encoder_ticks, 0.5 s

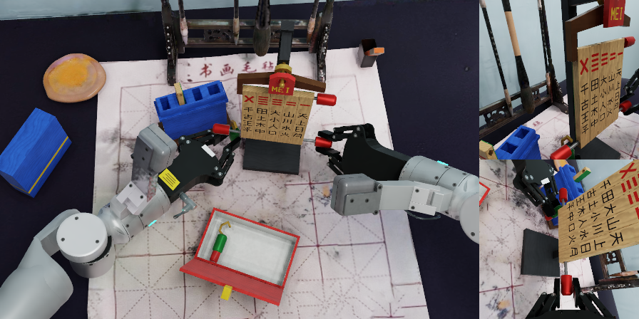R joints 54 57 -83 -100 12 6 5, 505 -95 99, 62 62 -48, 69 -15 71, 15. L joints -39 40 73 -79 -53 -14 -8, 532 44 73, 64 -75 -18, -76 -65 0, 15. Camera 164 52 808, 41 -3 -91, -6 -100 0
2660,2692,1102,912,2179,2121,2109,15,1599,2507,2881,1150,1447,1885,1954,15

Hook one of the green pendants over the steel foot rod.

2661,2692,1103,912,2180,2121,2109,0,1608,2510,2886,1139,1458,1882,1974,0
